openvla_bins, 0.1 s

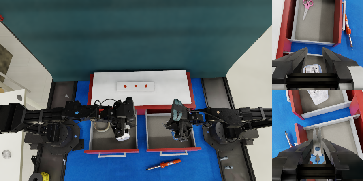R 147 166 756, -63 35 69, 17 -81 56, 14. L -10 138 716, 67 28 68, 10 88 -47, 26. Camera 1012, 0 -41 -91

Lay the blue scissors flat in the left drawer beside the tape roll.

123 122 116 132 115 131 1 132 125 120 130 140 124 99
